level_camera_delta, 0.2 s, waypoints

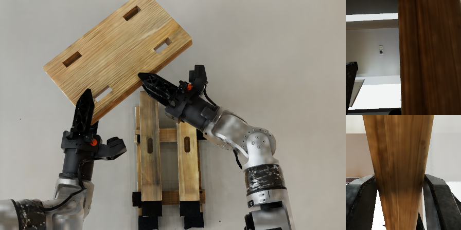R -49 825 304, -84 5 55, 4 100 -2, 26. L -139 814 264, 13 -1 99, -1 100 1, 54. Camera 948, 0 96 28, 100 0 0

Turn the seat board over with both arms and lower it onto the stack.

R500494499502499504474 L499503499499499500501
